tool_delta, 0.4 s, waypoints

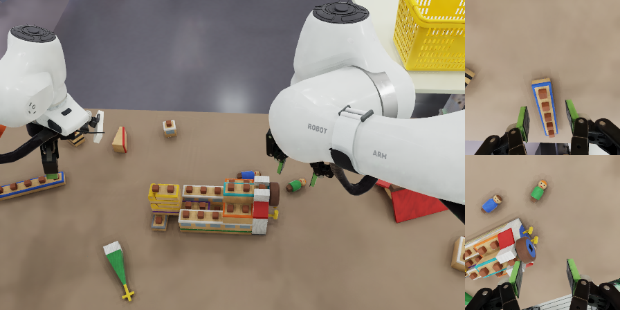R 126 605 436, -3 100 0, 90 2 -43, 62. L -421 712 538, -24 97 -8, 31 -1 -95, 52. Camera 778, 0 78 62, 100 0 0

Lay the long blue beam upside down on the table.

R499498498497501497501 L497496552500499499499
